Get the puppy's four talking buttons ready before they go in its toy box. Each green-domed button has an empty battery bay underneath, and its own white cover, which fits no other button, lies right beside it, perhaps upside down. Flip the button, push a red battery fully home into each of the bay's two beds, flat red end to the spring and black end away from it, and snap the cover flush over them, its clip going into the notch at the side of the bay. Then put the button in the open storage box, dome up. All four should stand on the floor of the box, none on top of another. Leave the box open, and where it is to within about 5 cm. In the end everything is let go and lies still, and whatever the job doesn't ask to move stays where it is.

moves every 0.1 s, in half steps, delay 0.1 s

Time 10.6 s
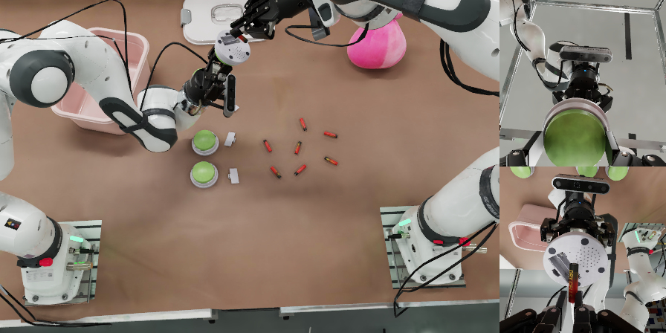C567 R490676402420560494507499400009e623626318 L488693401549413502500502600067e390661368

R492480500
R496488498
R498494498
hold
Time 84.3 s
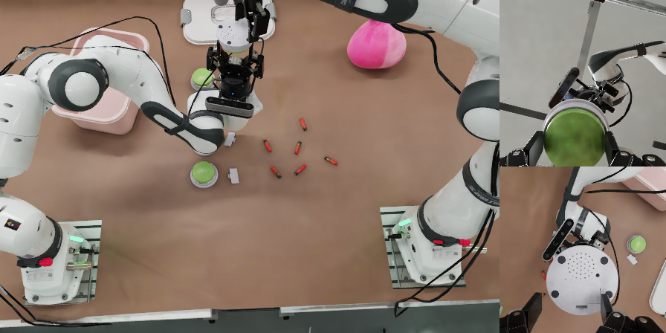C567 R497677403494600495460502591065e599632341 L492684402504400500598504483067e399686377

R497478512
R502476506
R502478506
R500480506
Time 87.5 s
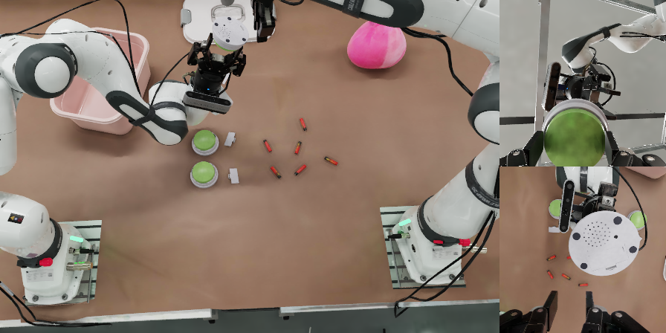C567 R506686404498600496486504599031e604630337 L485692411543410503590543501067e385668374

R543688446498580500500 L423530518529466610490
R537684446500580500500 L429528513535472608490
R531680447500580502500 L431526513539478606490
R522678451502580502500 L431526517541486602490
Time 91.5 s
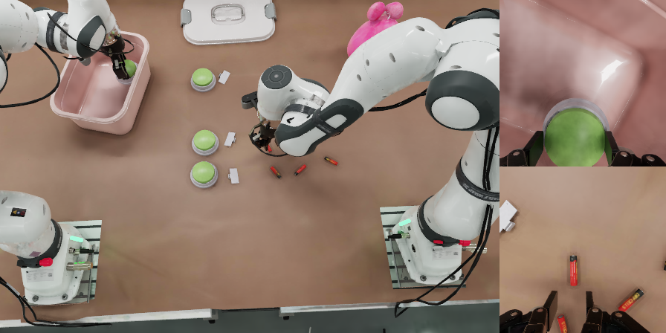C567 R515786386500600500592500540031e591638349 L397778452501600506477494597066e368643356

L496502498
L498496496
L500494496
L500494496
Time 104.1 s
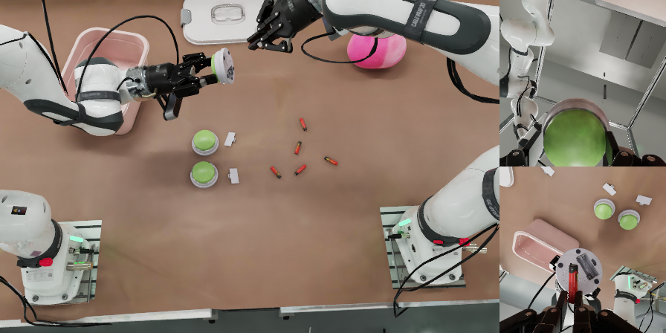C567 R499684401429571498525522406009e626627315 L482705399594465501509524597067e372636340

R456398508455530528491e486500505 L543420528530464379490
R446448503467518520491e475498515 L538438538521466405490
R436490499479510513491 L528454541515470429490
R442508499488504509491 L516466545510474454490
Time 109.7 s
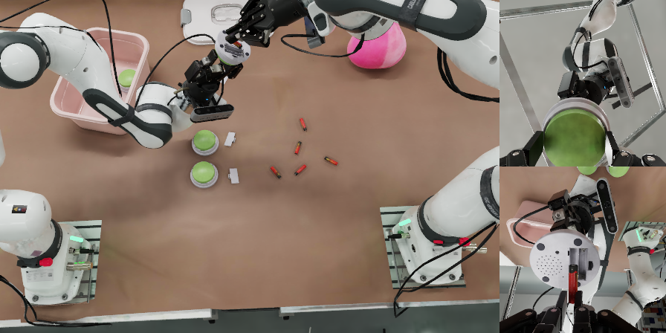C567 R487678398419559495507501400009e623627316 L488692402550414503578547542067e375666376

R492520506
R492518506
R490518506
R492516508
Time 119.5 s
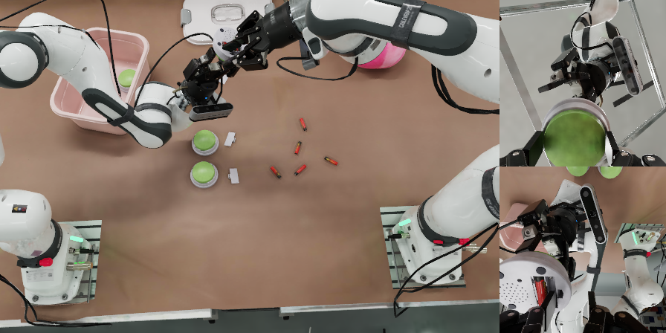C567 R485686391419558495507500400036e623627315 L487691402549413504578546541067e375666376

R517470517 L508508492
R517472517 L508508492
R517472515 L508508492
R517472515 L508508492
R517472515 L508508492
R517472515 L508508492
R517472515 L508508492
R517472515 L508508492
R517472515 L508508492
R517472515 L508508492
R517472515 L508508492
R517472515 L508508492
R519474513 L508508492
R519478513 L508508492
R520484509 L508508492
R522490505 L508508492
R522496503 L508508492
R522502499 L508508492
R522506497 L508508492
R522508497 L506506494
R522504497 L506504494
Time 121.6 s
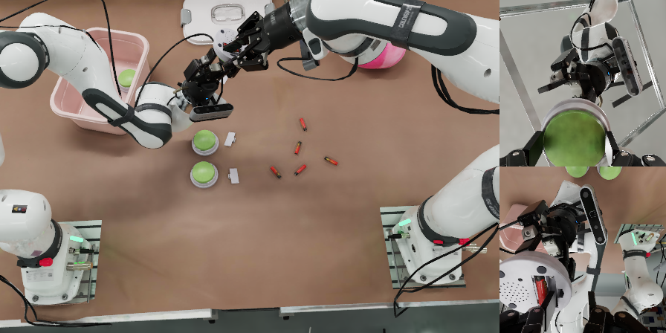C567 R486686391419558495507500400036e623627315 L488692402550413504578547541067e375666376

R522502497 L504502496
R520500497 L504500496
R520500497 L504500496
R520500497 L504500496
R520500497 L504500496
R520500497 L504500496
R520498497 L504500496
R520498497 L504500496
R520498497 L504498496
R520498497 L504498496
R520498497 L504498496
R520498497 L504498496
R522496499 L504498496
R522496499 L504498496
R526492499 L504498496
R528488501 L504498496
R530486501 L504498496
R534482502 L504498496
R536478504 L504498496
R538474504 L504498496
R540472506 L504498496
R542470506 L504498496
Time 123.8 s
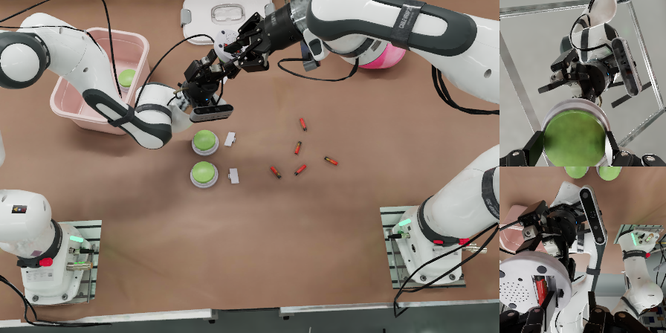C567 R486687391419558494507500400036e624627314 L488692402550414504578547541067e375666376

R542472506 L502498496
R540476504 L500498500
R536484500 L498496502
R532490496 L494496508
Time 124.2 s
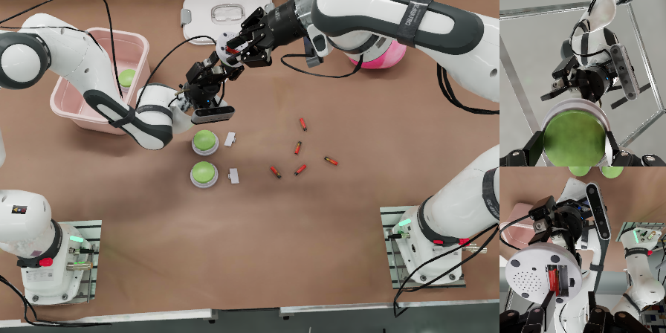C567 R488684393418557496505500400036e625627314 L489692400551414503578547541067e376666376

R529492487 L489498515
R525492483 L487500519
R525492481 L487502517
R523494483 L489502515
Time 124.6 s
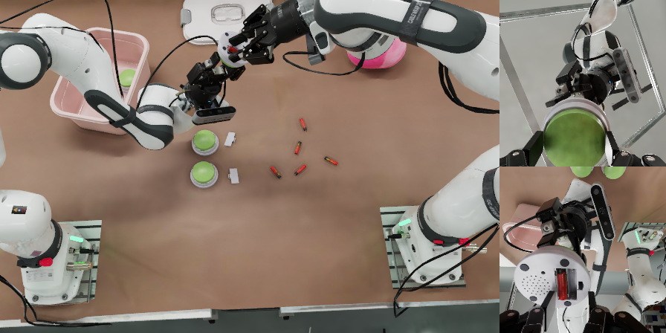C567 R489683394418557496505501400036e625627313 L489692400550414502578547542067e376666376

R519498487 L492504510
R512502491 L496504504
R506504496
hold
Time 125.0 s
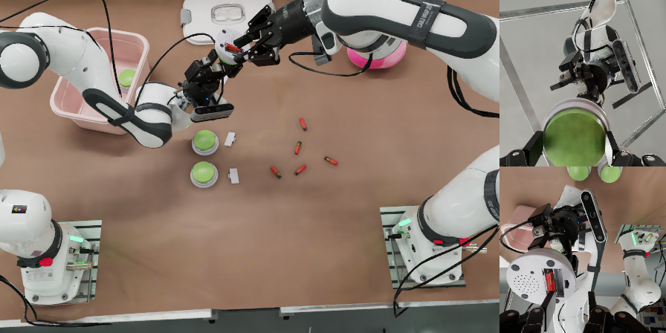C567 R492683391419558496506501400036e627627311 L488692402550414503577547543067e375666376

R496502504
R494500504
R494500504
R494500504
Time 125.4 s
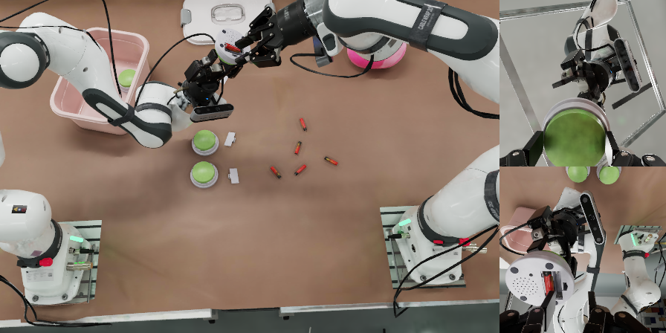C567 R492683391419559496506500400036e628627310 L488692402550414503578547542067e375666376

R494500504
R494500504
R494500504
R494500504
R490496508
R484492509
R477486513
R471480517498498500500
R471486513
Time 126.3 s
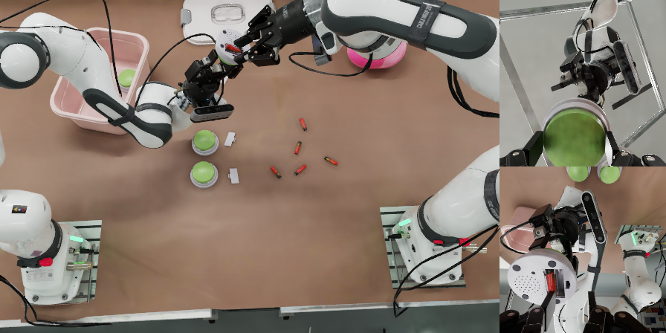C567 R491682392419559496506500400036e627627311 L488692401550414503578547542067e375666376

R476494509
R480502505
R484508503
R486504499
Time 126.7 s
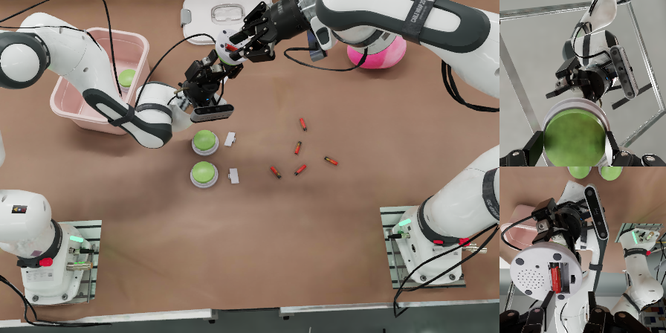C567 R489682393419559495506499400036e625627313 L488692401550414503578547542067e375666376

R488500499
R488496497
R488494497
R488494497
R490496500
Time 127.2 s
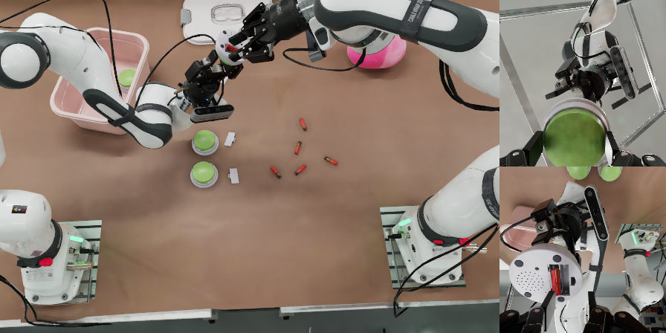C567 R488682393419559494506499400036e625627314 L488692401550414503578547542067e375666376

R492498500
R496500502
hold
hold
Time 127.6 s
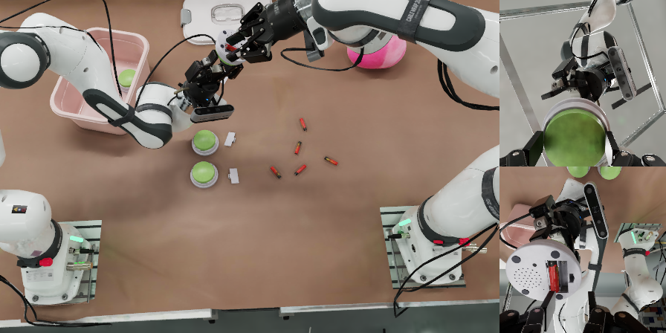C567 R487682393419559494507499400036e624627314 L488692401550414503578547542067e375666376

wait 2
R500500502
R500502500
hold
R500504500
R496508500
R494514500
R492516500
R490520500
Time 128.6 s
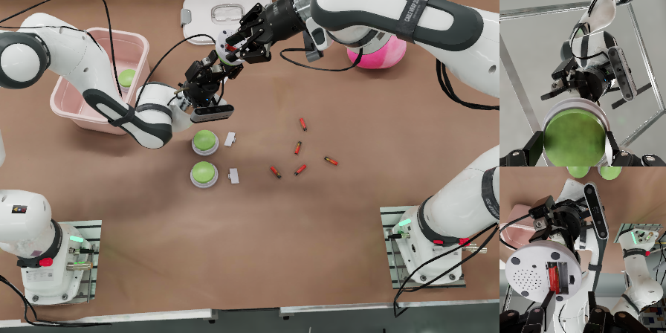C567 R487683393420559494507499400036e624627315 L488692401550414503578547542067e375666376

R490520500
R488520497
R488520497
R488520495 L500496498
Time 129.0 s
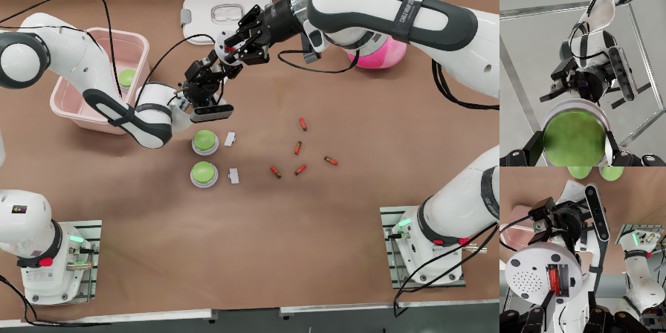C567 R486685394420559494507500400036e623627316 L488693402551414503578547542067e375666376

R490518496 L500496498
R494514496 L500496498
R494510496 L502496498
R494510496 L502496498
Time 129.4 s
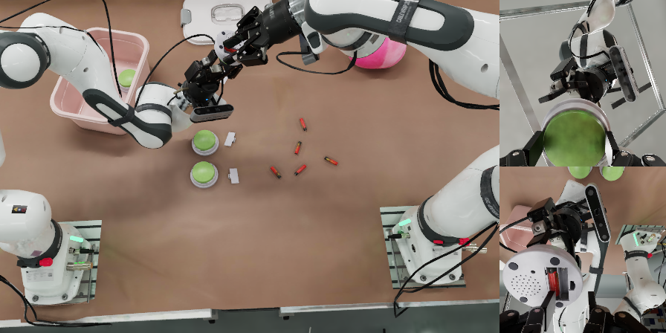C567 R485686394420559494507500400036e622627316 L488693402550414503578547542067e375666376

R496512496 L502496498
R496512496 L502498498
R498514494 L504498498
R500512494 L504498498
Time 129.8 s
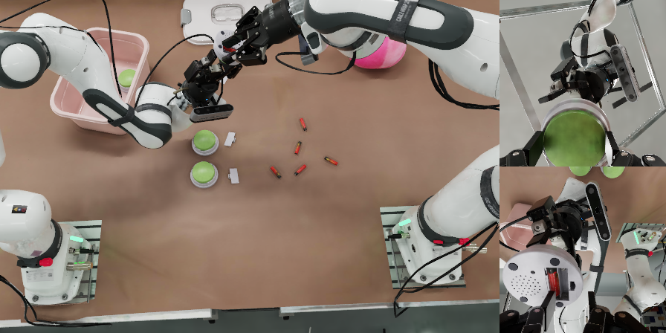C567 R485685394419558495506500400036e622627316 L488692402550413503578547542067e375666376

R500512494 L506498496
R500510494 L506496498
R500510494 L506496498
R500510494 L506496498
R500510494 L506496498
R506500494 L506496498
R512492495 L506496498
R522478495 L506496498
R532466496 L504498498
R556454499 L504500500502496500490
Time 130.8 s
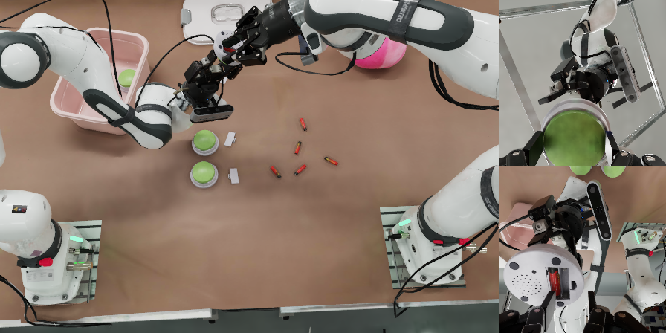C567 R485685393419558495506500400036e623627316 L488692401550413503578546542067e375666376

R580442502 L502504504504492502490
R596460501508494492495 L498508506516472503490
R604480497519490489495 L492512508526454503490
R613534481539472480495 L490512508540428504490
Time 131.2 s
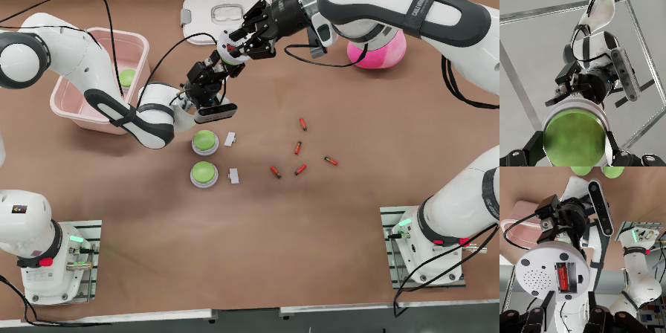C567 R490680395419558494508502400034e625627314 L490691400549413503575544550067e376666376

R620580468555456473500 L488512509552408505490
R630616462568440467500 L485510511560394505490
R638634461574430464500 L484506509564388503490
R644638459574424462500 L482504509566384503490
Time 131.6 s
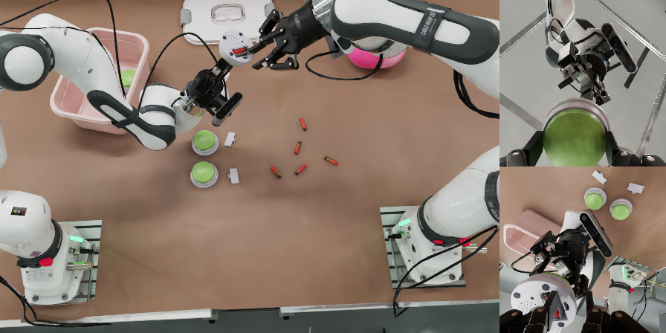C567 R503693392427569494532526409031e629628309 L491692400551414503541527587067e378666375

R644638459572420461500 L480502509568384503490
R642634459568414463500 L479502511568382503490
R640632463566412465500 L477504511568382503490e519490485
R638632465562408465500 L477504511568382503490e519490487
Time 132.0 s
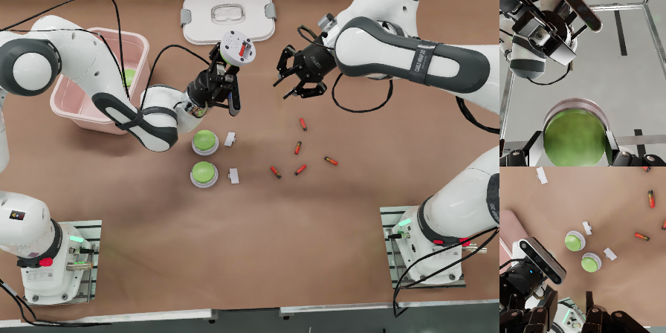C567 R520717387445583493572543445031e632628306 L491692400551414503481493598067e383664373

R636632467558406465500 L477506513568382503490
R632632466552402464500 L477506515568382503490
R630630468546400464500 L477506513568382503490
R628630470540398464500 L479504511568382503490
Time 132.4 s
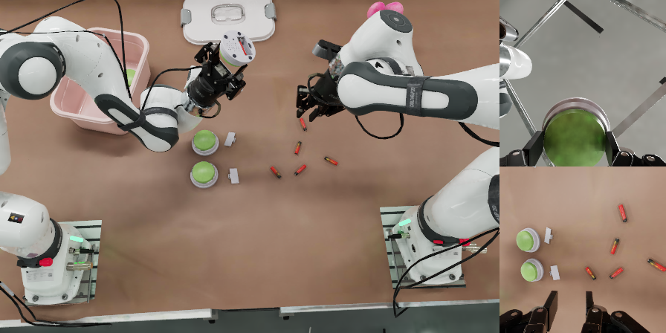C567 R537740382464593495593536500031e634629306 L491692400551414504430462560067e386663371

R625632472534398464500e494498506 L480504509570384503490
R621636474528396463500 L480504509566390503490
R619640478522396461500 L477504511562396503490
R601642483516410465500 L477504513548418502490
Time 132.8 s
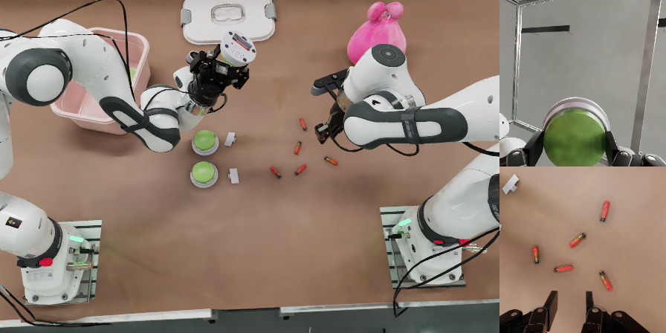C567 R554761377483599497582515555031e632628309 L491692400550414503414449495067e389661368

R585642486511424471500 L475506511536438502490
R558618495505450478500 L475506511520462501490
R540596500503470486500 L475506511510478498490
R522556507500486492500 L473508511504490498490e496500504
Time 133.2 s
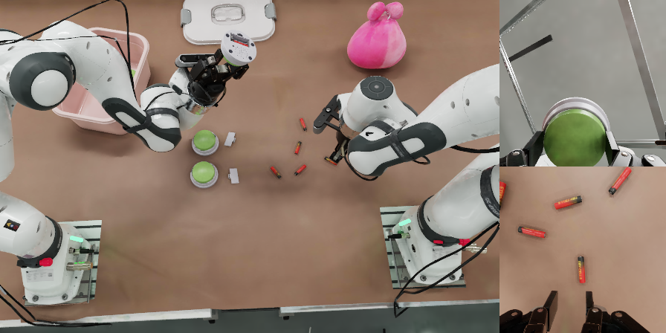C567 R565781373497600500558502582031e621627320 L492691400550414503421453460067e392660366

R513526513500494494500 L474508509
R509502514 L474510509
R505488518 L474510509
R505484518 L476510509
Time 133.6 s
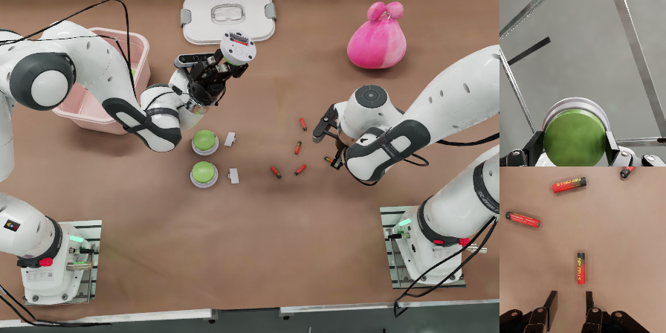C567 R567788372499600498554502584031e614627328 L491691401550413503422454457067e392660366

R507486516 L482510505
R509488512 L488508499
R508488506 L494506496
R506490500 L498504496
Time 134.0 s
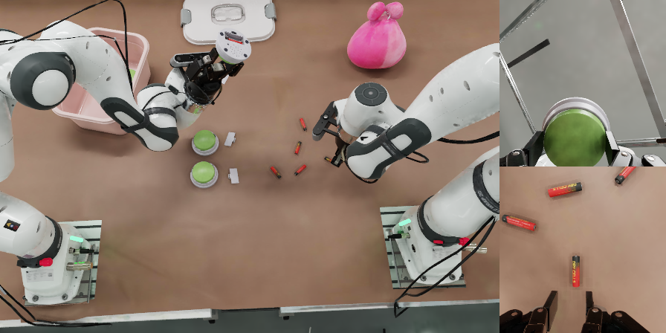C567 R567787375500600499553501585031e614627328 L488692402550413504423454456067e391660366

R502490498
R500494496
R500496496
R502500496
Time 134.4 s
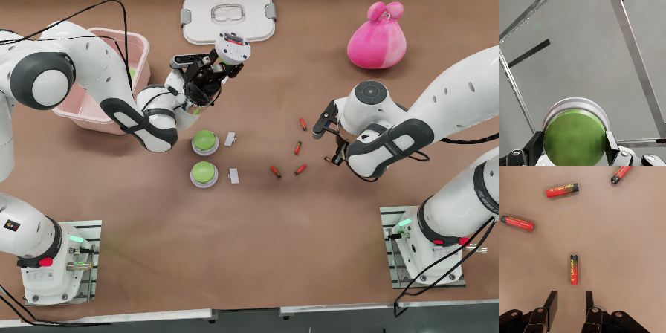C567 R567786375501600500554500584031e615627326 L488692401550413504423454457067e391660366

R502504496
R504504496
R504504496
R502504496
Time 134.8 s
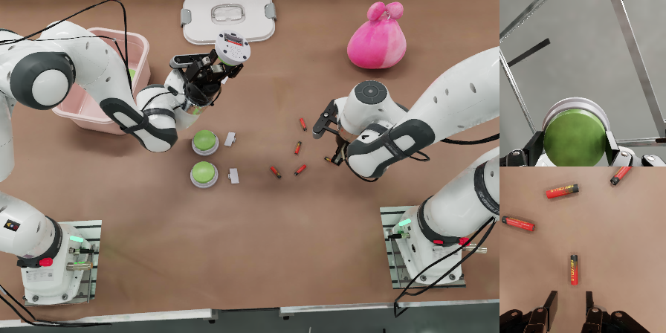C567 R567786375501600500554500584031e615627326 L488692401550413503423454457067e391660366

R502504498
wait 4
R496512502
R496524504502498502500
R496544504
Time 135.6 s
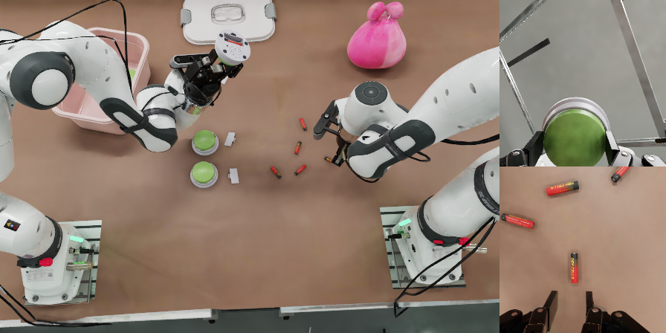C567 R568786375501600500554500584031e615627327 L488692401550413503422454457067e391660366

R496564504500496500500
R498566504
R496562502
R490550504494500502500
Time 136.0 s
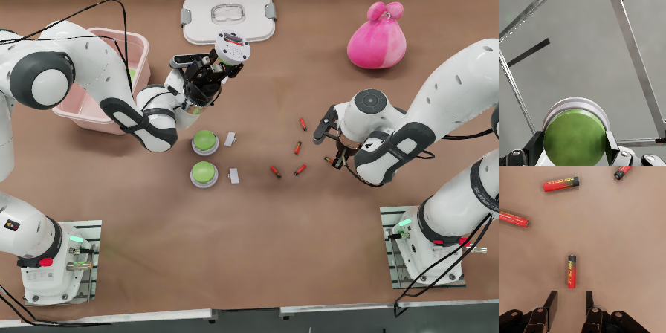C567 R568791375501600503552497585031e611628333 L488692401550413503422454457067e391660366

R486536507
R487524513
R489516515
R491512516
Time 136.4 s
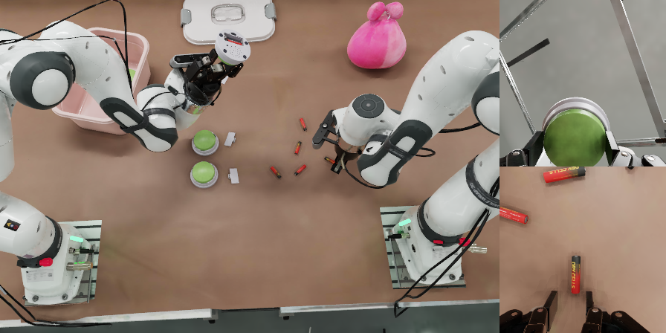C567 R568796374500600501551499586031e607630340 L488692401550413503422454457067e391660366

R491510514
R491510512
R494510510
R496510508
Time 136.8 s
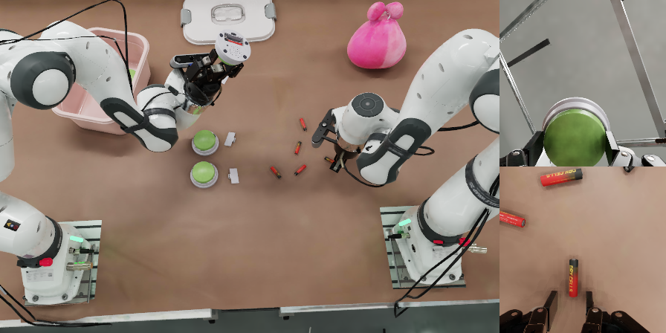C567 R567796375500600501552499586031e607630341 L488692402550413503422454457067e391661367

R498508504
hold
hold
R502496500
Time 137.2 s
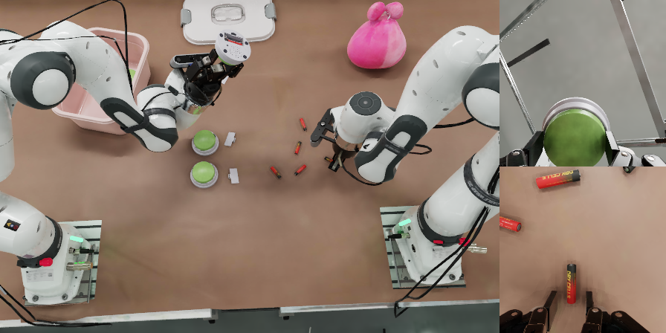C567 R567798375500600500552500585031e606631343 L488692402550413503422454457067e391661367

R502494500
R500494498
R500494498
R500494498
R500494498
R500494498
R500494498
R500494498
R502496500
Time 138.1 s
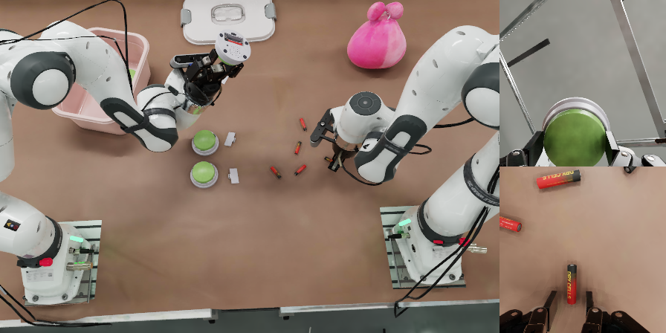C567 R567798375500600500552500585031e606631344 L488692402550413503422454457067e391661367

R504496500
R504498498
R506500496
R506500496
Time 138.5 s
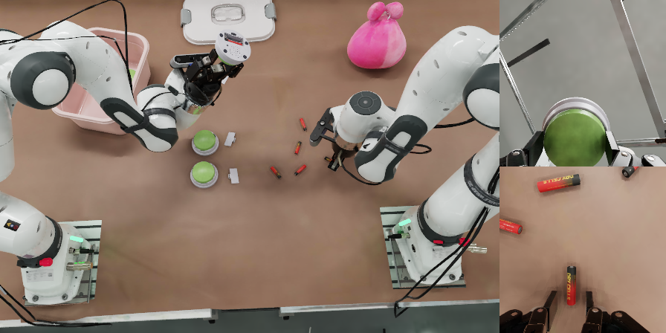C567 R566797376499600500552500586031e606631343 L488692402550413503422454457067e391661367

R506500496
R504500496
hold
hold
hold
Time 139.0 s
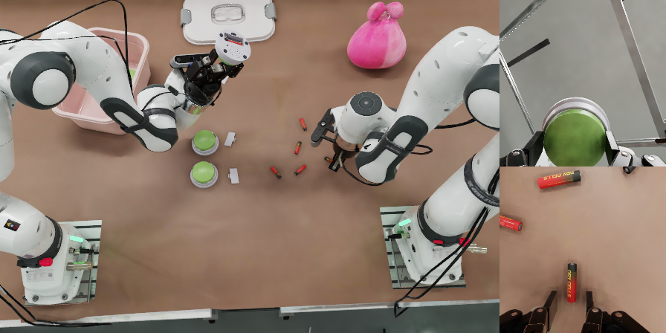C567 R567797375500600500552500585031e606631343 L488692402550413503422454457067e391661367

hold
R500500500500500498469
R500500500500500498469
R500500500500500500470
R498498502500500500485
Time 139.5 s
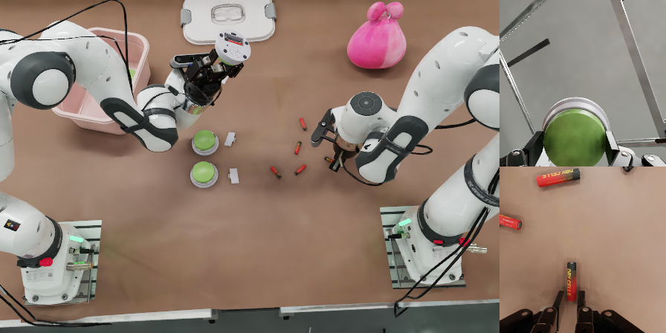C567 R567797375500600500552500585012e606631343 L488692402550413503422454457067e391661367

R498498502500500500491
R498496502500500500491
R498472500500500500491
R498448500
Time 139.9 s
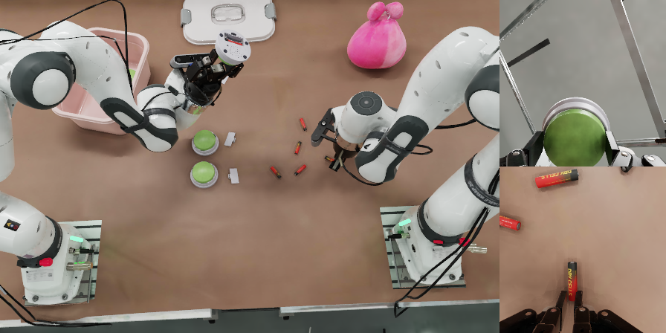C567 R567797375500600500553500585009e607630341 L488692402550413503422454457067e391661367

R496412500
R498384504502498502491
R483370513504516508491
R467368518503532516491
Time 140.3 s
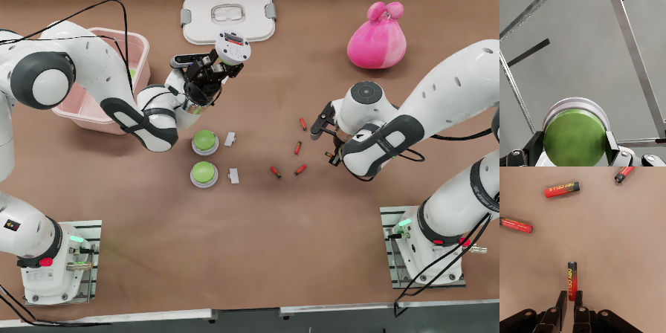C567 R566787375501600498555502583009e613628328 L488692402550413503422454457067e391661367

R443362527501556524491
R422360536495576530491
R404352543486588535491
R393346551480594537491
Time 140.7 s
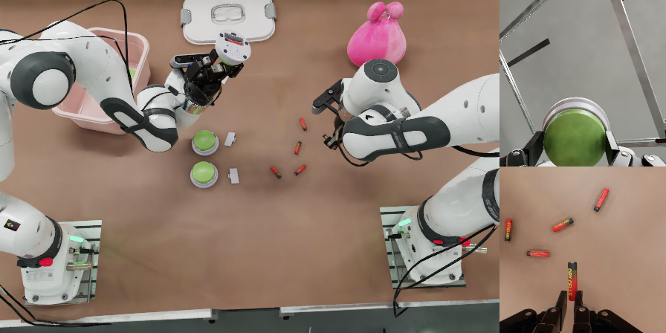C567 R559766378489599500576509564009e626628309 L488692402550413503422454457067e391661367

R389344555474596537491
R389346557470596537491
R391348559464596536491
R395348563460596536491e476498503
